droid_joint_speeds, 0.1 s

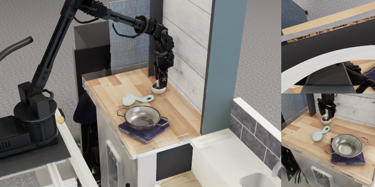R joints 13 33 -4 2 59 27, 392 91 46, 3 0 -100, -26 -97 -1, 44. Camera -119 -914 716, 34 77 -54, 91 -40 0

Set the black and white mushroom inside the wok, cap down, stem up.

[0.00, 0.01, 0.02, 0.00, -0.04, 0.00, 0.27]
